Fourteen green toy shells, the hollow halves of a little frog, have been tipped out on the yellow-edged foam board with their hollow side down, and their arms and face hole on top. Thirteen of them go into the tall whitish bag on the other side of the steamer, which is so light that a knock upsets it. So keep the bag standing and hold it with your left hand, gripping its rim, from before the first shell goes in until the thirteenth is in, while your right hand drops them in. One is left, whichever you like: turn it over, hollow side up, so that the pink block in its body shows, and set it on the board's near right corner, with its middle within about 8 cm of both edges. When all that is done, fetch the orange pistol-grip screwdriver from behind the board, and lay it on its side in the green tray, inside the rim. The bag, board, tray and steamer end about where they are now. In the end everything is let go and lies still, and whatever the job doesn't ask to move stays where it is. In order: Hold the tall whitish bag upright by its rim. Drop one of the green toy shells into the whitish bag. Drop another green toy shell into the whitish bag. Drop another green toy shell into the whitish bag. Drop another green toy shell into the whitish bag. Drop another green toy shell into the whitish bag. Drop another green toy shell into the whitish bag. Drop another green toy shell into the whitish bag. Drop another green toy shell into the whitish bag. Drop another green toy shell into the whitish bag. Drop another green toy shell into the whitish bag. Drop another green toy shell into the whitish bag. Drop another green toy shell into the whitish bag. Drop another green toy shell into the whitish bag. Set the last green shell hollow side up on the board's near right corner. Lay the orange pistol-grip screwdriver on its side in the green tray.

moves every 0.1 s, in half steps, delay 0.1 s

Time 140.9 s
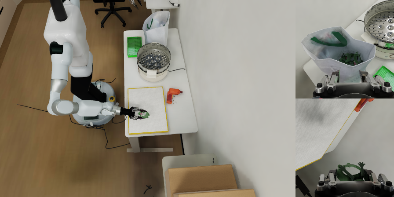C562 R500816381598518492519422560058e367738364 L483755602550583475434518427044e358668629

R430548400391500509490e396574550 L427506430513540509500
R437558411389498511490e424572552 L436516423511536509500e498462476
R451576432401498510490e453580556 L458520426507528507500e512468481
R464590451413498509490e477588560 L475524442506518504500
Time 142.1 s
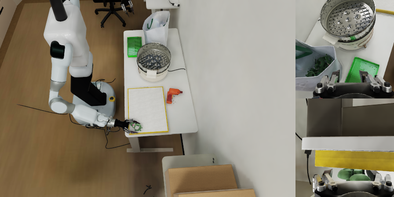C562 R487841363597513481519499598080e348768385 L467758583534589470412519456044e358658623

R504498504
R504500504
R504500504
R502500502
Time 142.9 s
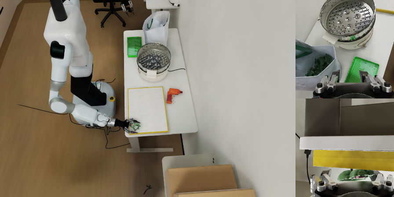C562 R487840364597513481519499598084e346767385 L467758583534589470412519456044e358658623

hold
R494470504
R487440507502498500500
R491416515520500496500
R494410522539504491500e437482513
R509426537559504487500e442516544
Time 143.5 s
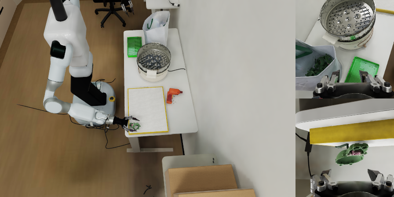C562 R486828366597514482520488597084e342763383 L467758583534589470412519456044e358658623

R511446533576512484500
R519464538578512484489
R525470544578510482489
R529478540578512482492e497550560
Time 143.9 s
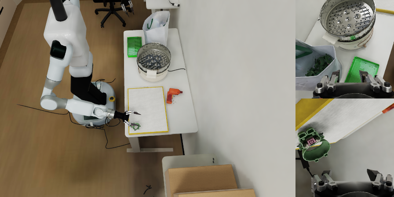C562 R490818374598513483522439576078e335767391 L467758583534589470412519456044e358658623

R531482539580512482500
R531484537580512482500
R529486536578512482500
R529488536580512482500
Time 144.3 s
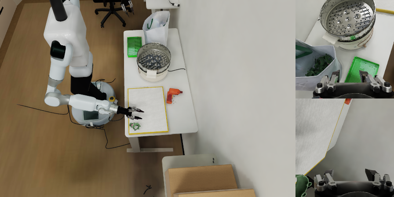C562 R496815382598512483516404521073e336778405 L467758583534589470412519456044e358658623

R531492537580512482500
R531494535578512484500
R531496537580512484500
R533496539581510486500e527524540
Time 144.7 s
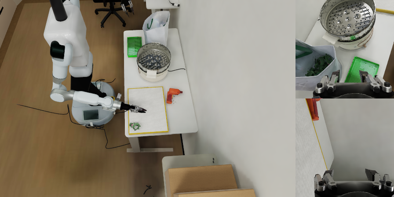C562 R501814388598512482506405470073e339785416 L467758583534589470412519456044e358658623

R535498541581508490500e526518526
R537500543577506494500
R537498543579508494500
R538500545581510496500e536518529
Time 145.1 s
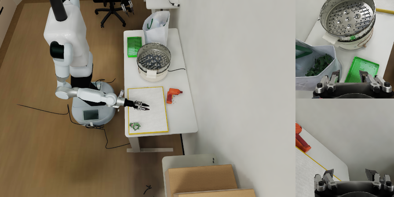C562 R508815396597517485497444417073e346790425 L467758583534589470412519456044e358658623

R542500548580512498500e539514517
R551504560570506504500
R559504571566504507500
R573512584539496517500e579510490
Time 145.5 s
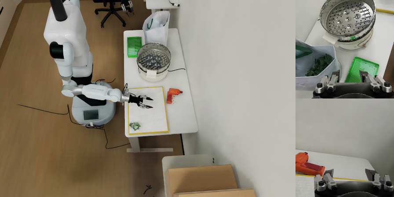C562 R517818407595528490491494401073e356793429 L467758583534589470412519456044e358658623

R584518597512484525500e596500454
R590520600498476528500
R593520596500478526500
R591528596500482522500
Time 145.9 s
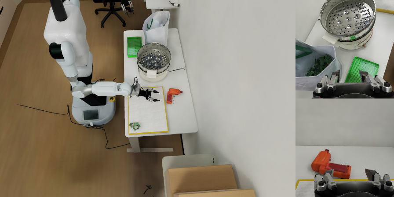C562 R533826427588548503504499400073e375793427 L467758583534589470412519456044e358658623

R587534589500484520500e622476482
R564536571501488516500e594474479
R547530540497490512500
R523520516498496506500
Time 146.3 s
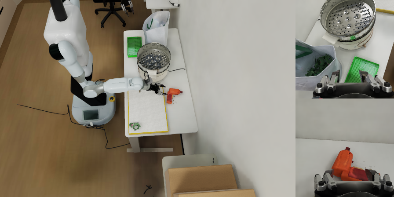C562 R546833442581557511513501401073e392790425 L467758583534589470412519456044e358658623

R507508507
R500504502
R498504502
R498504500
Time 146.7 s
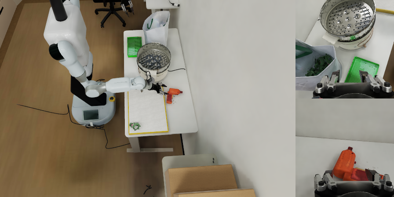C562 R547833443581558511513500401073e396789426 L467758583534589470412519456044e358658623

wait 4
R522514504
R543526510
R573538520
R592546525e605454520
R580542523e597452516
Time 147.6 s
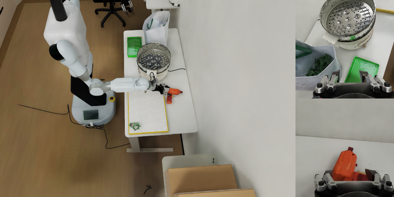C562 R559842446581557511513501401073e407785429 L467758583534589470412519456044e358658623

R562534507
R544520504
R529516508
R517506507500500502460
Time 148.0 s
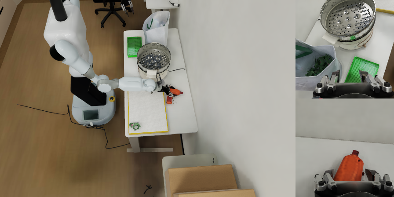C562 R568848446581558511513500401073e419778431 L467758583534589470412519456044e358658623

R509500507500500502460
R504496502500500500460
R502496502500500500460e503496490
R502498502500500500460e503496490
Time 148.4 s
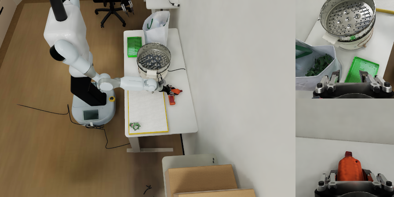C562 R569849447580559510513500401053e422777433 L467758583534589470412519456044e358658623

R502498500500498500460
hold
hold
hold
